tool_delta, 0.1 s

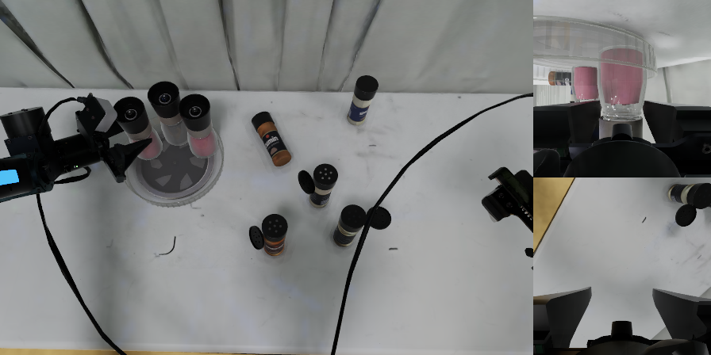R 296 470 142, 9 97 24, -58 -15 80, 69. L -242 649 408, 76 34 55, -59 0 81, 49. Camera 719, -1 90 44, 100 1 0

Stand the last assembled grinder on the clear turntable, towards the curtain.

R500500500500500500501 L500500500500500500487
